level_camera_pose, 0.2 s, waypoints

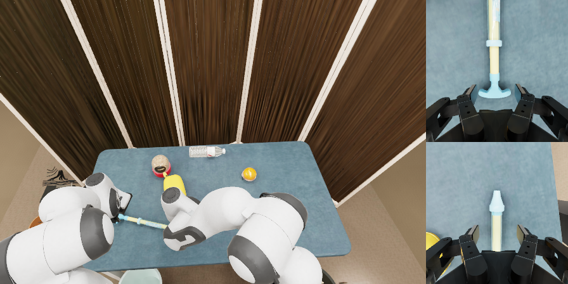R -147 1071 361, 1 100 -1, -20 0 -98, 60. L -449 1074 426, -1 100 -1, -21 -1 -98, 60. Camera 1160, 0 77 63, 100 0 0
R463768340501600499480500402060 L388768356499600499479499402060

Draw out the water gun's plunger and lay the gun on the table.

R463770340500600500480500402060 L388770357500600499480499402060
